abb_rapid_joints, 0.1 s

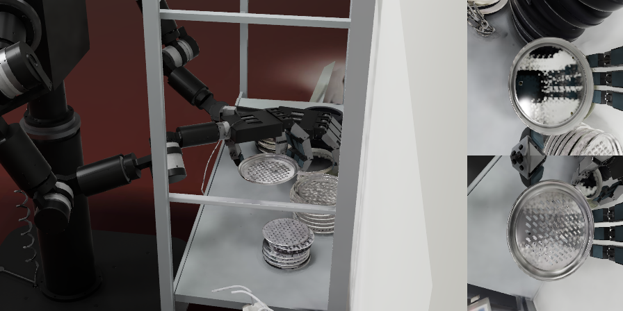R joints 113 -82 -87 -83 43 28 -48, 534 -99 221, -1 0 -100, -99 11 1, 95, tips -105 -39 145, -148 -158 133, -125 -181 132, -97 -198 125. L joints -112 -79 -65 46 -64 32 -128, 644 119 83, 2 -1 -100, 87 50 1, 94, tips -109 41 144, -147 158 133, -122 180 132, -93 194 126. Camera 724 -1756 1183, -13 86 -49, 99 15 0
T_ROB_R: MoveAbsJ [112.8,-81.8,-86.8,-83.0,43.5,28.2,-48.5], vmax, fine, tool0;
T_ROB_R: g_MoveTo 94.5;
T_ROB_R: Set_thumb [-105.4,-39.1,145.2];
T_ROB_R: Set_index [-147.6,-157.6,133.0];
T_ROB_R: Set_middle [-124.6,-181.2,131.8];
T_ROB_R: Set_ring [-97.0,-197.9,125.3];
T_ROB_L: MoveAbsJ [-112.1,-78.6,-65.3,46.2,-64.0,31.8,-128.2], vmax, fine, tool0;
T_ROB_L: g_MoveTo 93.6;
T_ROB_L: Set_thumb [-109.3,41.5,144.3];
T_ROB_L: Set_index [-146.6,158.0,132.5];
T_ROB_L: Set_middle [-122.0,179.6,132.4];
T_ROB_L: Set_ring [-93.0,194.1,126.0];

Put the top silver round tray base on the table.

T_ROB_R: MoveAbsJ [113.1,-81.7,-86.9,-83.0,43.3,27.9,-48.7], vmax, fine, tool0;
T_ROB_R: g_MoveTo 92.9;
T_ROB_R: Set_thumb [-104.9,-38.3,145.4];
T_ROB_R: Set_index [-148.1,-158.2,132.7];
T_ROB_R: Set_middle [-124.8,-181.3,131.8];
T_ROB_R: Set_ring [-96.8,-197.7,125.2];
T_ROB_L: MoveAbsJ [-108.2,-79.0,-68.6,54.7,-68.6,28.6,-120.0], vmax, fine, tool0;
T_ROB_L: g_MoveTo 92.2;
T_ROB_L: Set_thumb [-109.6,41.5,144.2];
T_ROB_L: Set_index [-146.3,157.7,132.8];
T_ROB_L: Set_middle [-121.6,179.2,132.9];
T_ROB_L: Set_ring [-92.5,193.5,126.5];
